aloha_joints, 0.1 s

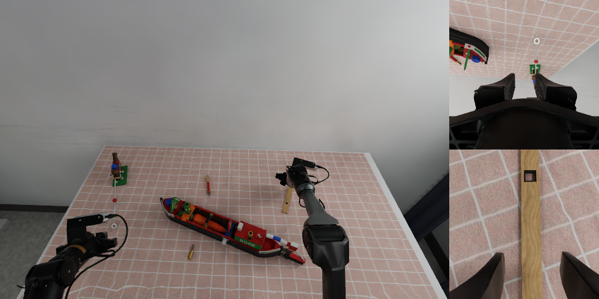R joints 4 137 -118 -17 47 32, 589 -308 53, 47 -17 -87, -34 -94 1, 45. L joints 14 51 -41 -5 41 4, 253 342 217, 68 13 -73, -18 98 0, 29. Camera -43 -37 890, 70 2 -71, 3 -100 0
[0.248, 0.884, -0.720, -0.079, 0.720, 0.073, 0.29, 0.071, 2.393, -2.052, -0.298, 0.824, 0.559, 0.45]

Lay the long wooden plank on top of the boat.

[0.248, 0.884, -0.720, -0.079, 0.720, 0.073, 0.30, 0.071, 2.399, -2.052, -0.300, 0.819, 0.561, 0.45]
